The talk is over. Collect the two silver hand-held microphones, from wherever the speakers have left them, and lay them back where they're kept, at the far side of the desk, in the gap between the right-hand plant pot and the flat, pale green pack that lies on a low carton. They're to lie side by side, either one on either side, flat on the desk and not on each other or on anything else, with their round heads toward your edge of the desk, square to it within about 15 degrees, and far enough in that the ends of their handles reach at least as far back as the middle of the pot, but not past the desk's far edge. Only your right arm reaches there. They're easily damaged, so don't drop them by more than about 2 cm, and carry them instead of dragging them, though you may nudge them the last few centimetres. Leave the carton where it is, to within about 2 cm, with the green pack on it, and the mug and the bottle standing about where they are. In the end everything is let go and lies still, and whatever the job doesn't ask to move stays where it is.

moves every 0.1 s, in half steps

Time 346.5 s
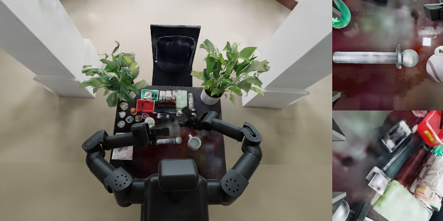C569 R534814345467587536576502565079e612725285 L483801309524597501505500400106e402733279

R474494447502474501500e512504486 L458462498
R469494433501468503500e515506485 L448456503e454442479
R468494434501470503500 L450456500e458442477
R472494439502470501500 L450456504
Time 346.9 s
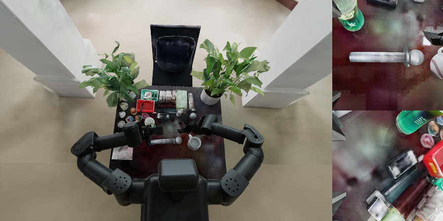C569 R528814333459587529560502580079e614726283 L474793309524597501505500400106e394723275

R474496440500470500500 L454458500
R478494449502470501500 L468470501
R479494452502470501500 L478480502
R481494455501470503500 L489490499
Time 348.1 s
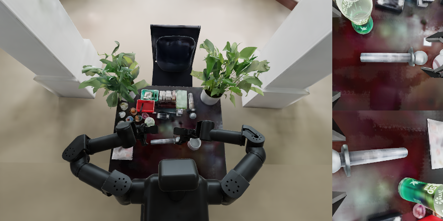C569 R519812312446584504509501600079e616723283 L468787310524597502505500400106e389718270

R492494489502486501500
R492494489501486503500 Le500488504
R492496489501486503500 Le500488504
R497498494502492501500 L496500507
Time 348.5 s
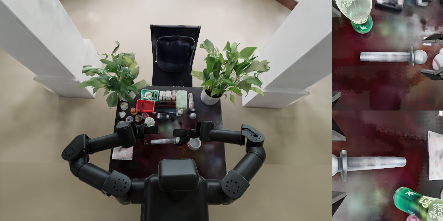C569 R518812310445584499499500600079e615722284 L468787309524597501505500400106e389716270

R496498495502492501500
R495496493502490501500
R496496495500494500500
hold
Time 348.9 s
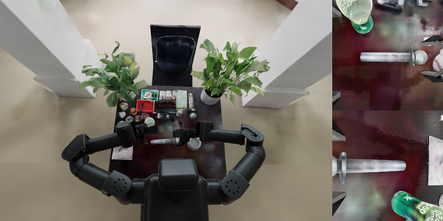C569 R518811309445584497495500600079e615722285 L468787309524597501505500400106e389716270

hold
hold
hold
R496506500500500500480
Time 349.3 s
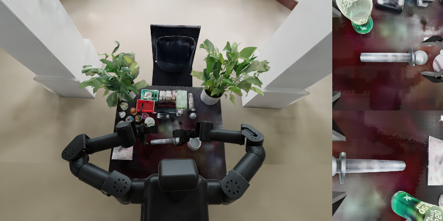C569 R517811309445584497494500600076e614722285 L468787309524597501505500400106e389716270

R488512500500500500480
R479526500499500502486
R470536500
R469540499
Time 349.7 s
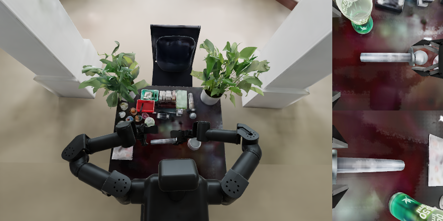C569 R513816309445583497494500600060e610726287 L468787310524597501505500400106e389716270

R470540497
R474538497
R477536496
R479532497
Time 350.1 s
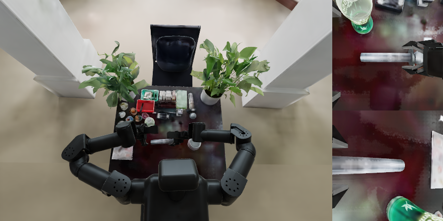C569 R507824309445583496494500600060e605731289 L468787310524597501505500400106e389716270

R482528499
R489518499e491520495
R491516500e492520493
R489516499
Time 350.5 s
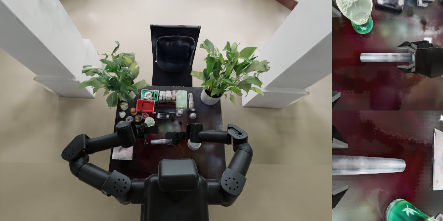C569 R505827309445583496494500600059e602735288 L468787310524597501505500400106e389716270

R489516499
R491514500
R492512502
R492512502
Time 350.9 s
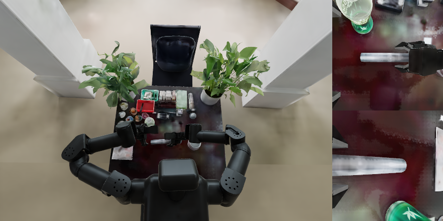C569 R503830309445583496494501600059e600737289 L468787310524597501505500400106e389716270

R493510501
R494510499
R496506500502502501460
R498502499502500501460
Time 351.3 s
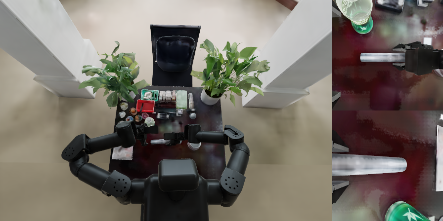C569 R502832309445583497495500600038e599738289 L468787310524597501505500400106e389716270

R500500500500500500460
R500500500500500500471
R500500500500500500472
R500500500500500500472
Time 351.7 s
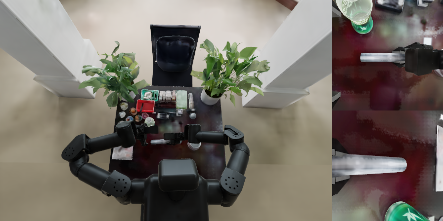C569 R502832309445583497495500600028e599737289 L468787310524597501505500400106e389716270

R500500500500500500472
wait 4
R502478501
R502456501
R506422510504506502490
R515402515503512504490
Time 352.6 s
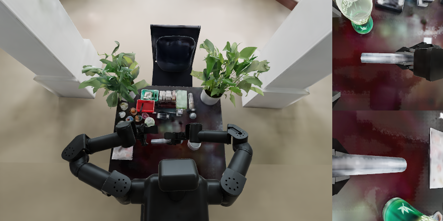C569 R504822308445584498498501600028e603733288 L468787310524597501505500400106e389716270

R528400524504524505490
R538406535507534504490
R544426536504536505490e554490459
R546438541504538505490e548498458
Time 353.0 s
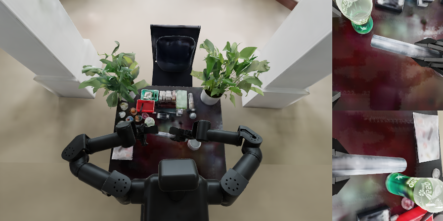C569 R513805315445582514522498598028e614728283 L468787310524597501505500400106e389716270

R549456540503540504490
R548462542504538505490
R550474546505536503490
R550480546504536502490
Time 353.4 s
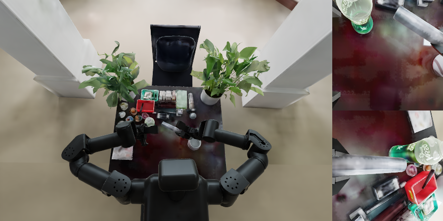C569 R523799323450581530548497588028e621727276 L468787310524597501505500400106e389716270

R551486548503536504490
R554490552503534504490
R555498553504534502490
R554500552504534500490
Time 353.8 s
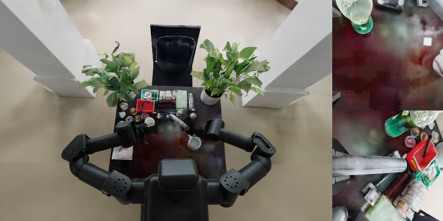C569 R533798332458580543568496573028e624726272 L468787310524597501505500400106e389716270

R553504549502532501490
R554506552502530501490
R554510555502530501490e500516488
R553514554502528501490e498520492
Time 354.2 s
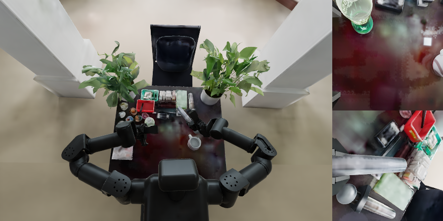C569 R544800343468579552582496557028e625728270 L468787310524597501505500400106e389716270

R549518552500528500490
R547518551500526500490
R545518552500524500490
R546520553499524502490
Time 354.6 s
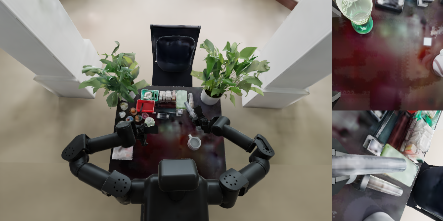C569 R553805352478580556591496542028e623730270 L468787310524597501505500400106e389716270

R541520550499522502490
R540520547500520500490
R535520544499520502490
R532518541497520501490
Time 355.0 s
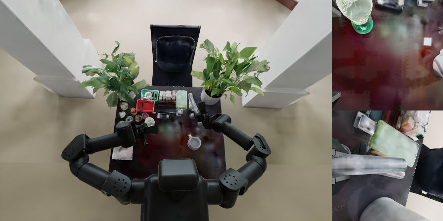C569 R561810361486581557596497528028e620733272 L468787310524597501505500400106e389716270

R530516537497518501490
R525514537499516502490
R524512536499516502490
R522512530497516501490
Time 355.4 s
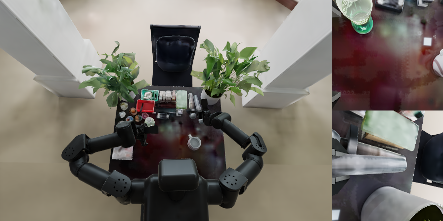C569 R566814367492582556598498517028e617735275 L468787310524597501505500400106e389716270

R514504521499510502490
R510502519501508503490e489514503
R509504521499510502490e485514506
R509508516499510502490
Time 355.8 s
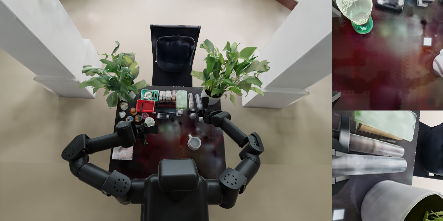C569 R568816370495583556599499511028e614737276 L468787310524597501505500400106e389716270

R508504514499508502490
R508504514499506502490
R507502515500506500490
R504500514
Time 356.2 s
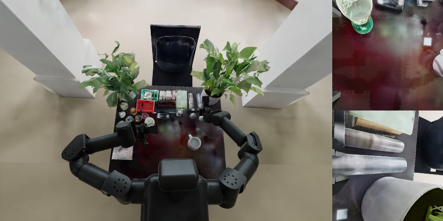C569 R570817372497584555600499507028e613738277 L468787310524597501505500400106e389716270

R504500514
R506500515
R503498511
R501496507
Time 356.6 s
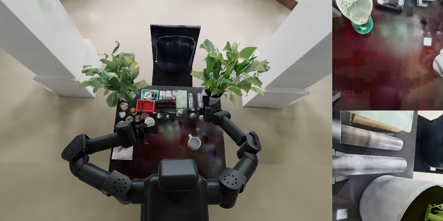C569 R571818373497583555600500506028e612738278 L468787310524597501505500400106e389716270

R500496504
R500496504
R500496504
R500496504
R500496504
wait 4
R500504504
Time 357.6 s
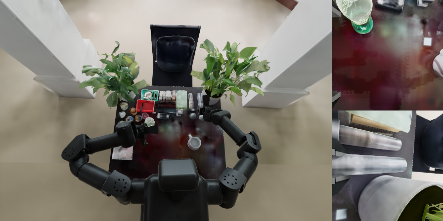C569 R571818374497583555600500506028e611738279 L468787310524597501505500400106e389716270

R501508510
R501516519
R503522529
R502524530
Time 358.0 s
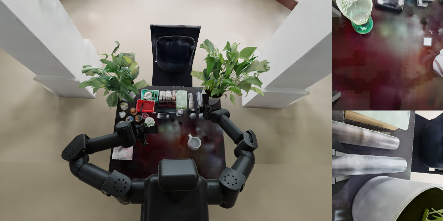C569 R571821379496583556600500507028e607739281 L468787310524597501505500400106e389716270

R504522530
R505522523
R503522520
R501516510
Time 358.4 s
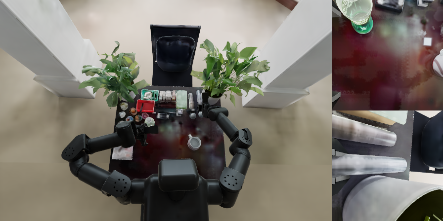C569 R571825383497583556600500506028e602740285 L468787310524597501505500400106e389716270

R502516505
R503516504
R502518501
R500516500
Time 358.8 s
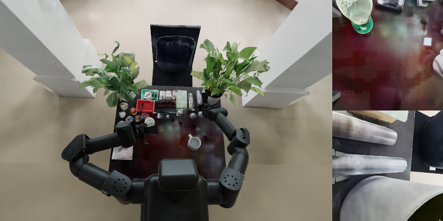C569 R571828384497583556600500506028e599741286 L468787310524597501505500400106e389716270

R501518498
R501518498
R502516496
R500512496
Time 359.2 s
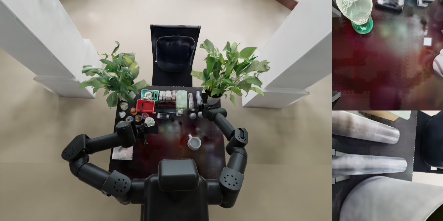C569 R571830385497583556600500506028e598741286 L468787310524597501505500400106e389716270

R500508496499500502516
R499506497499500502516
R502504496498500499514
R500504496
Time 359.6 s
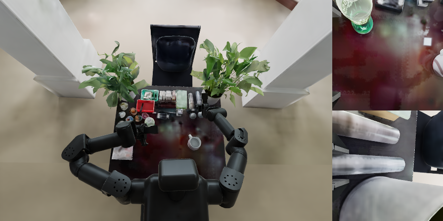C569 R571830385496583556600500506042e598742286 L468787310524597501505500400106e389716270

R500504496
R501506494
R503506495
R502504496
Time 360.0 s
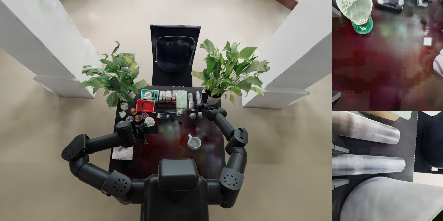C569 R571831384496583555600500506042e598741286 L468787310524597501505500400106e389716270

hold
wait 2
R500488496
R500474491
R498450483503500499500
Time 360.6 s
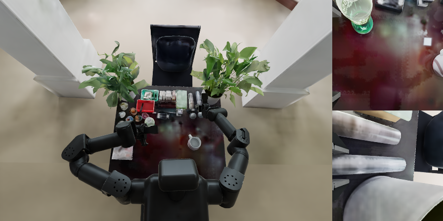C569 R571828383497583555600499506042e601740285 L468787310524597501505500400106e389716270

R496434475503500495500
R488434464503498490540
R482438458504498489540
R481444451503498495540
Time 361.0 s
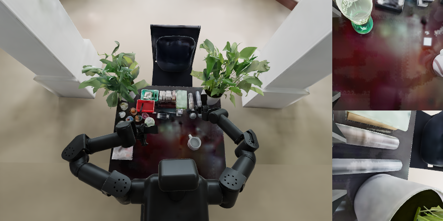C569 R569815375503583556600492506079e610738280 L468787310524597501505500400106e389716270

R481444451502498501532
R487440452501500507521
R487438454498500512510e539490462
R495452468499500511500e528494470
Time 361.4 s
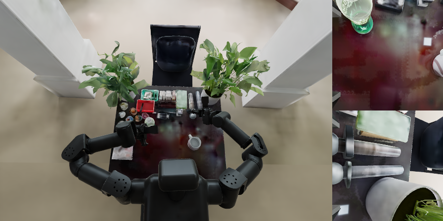C569 R567804365499583555600497506106e618735274 L468787310524597501505500400106e389716270

R494468481500500509500
R499484490
R501492498
hold
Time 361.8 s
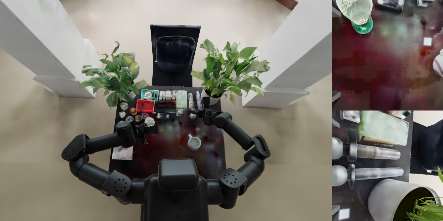C569 R566801363497583555600500506106e620735272 L468787310524597501505500400106e389716270

hold
hold
hold
hold
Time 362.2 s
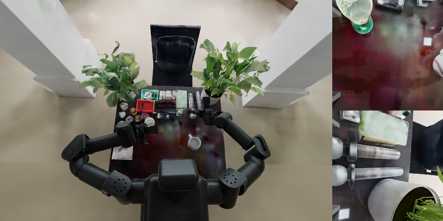C569 R566801363497583555600500506106e620735272 L468787310524597501505500400106e389716270

hold
hold
hold
hold
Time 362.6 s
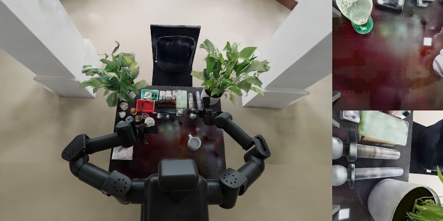C569 R566801363497583555600500506106e620734272 L468787310524597501505500400106e389716270

hold
hold
hold
hold
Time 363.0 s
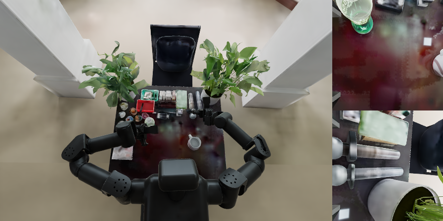C569 R566801363497583555600500506106e620734272 L468787310524597501505500400106e389716270

done
